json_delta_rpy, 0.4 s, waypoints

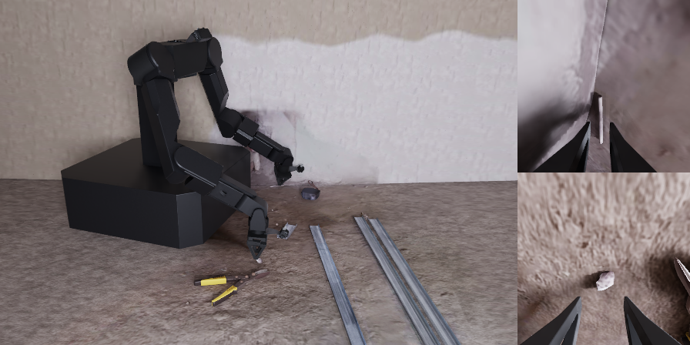R 389 -219 35, -6 -1 -100, 28 -96 -1, 42. L 250 483 29, -28 30 -91, 49 -78 -40, 20. Camera 904 -1604 878, -32 88 -34, 94 34 0

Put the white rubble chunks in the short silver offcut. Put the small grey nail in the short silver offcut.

{"right": {"position": {"x": 12.1, "y": 0.1, "z": -5.0}, "rotation": {"roll": -0.2, "pitch": 0.0, "yaw": 1.1}}, "left": {"position": {"x": 0.0, "y": 0.1, "z": -0.1}}}
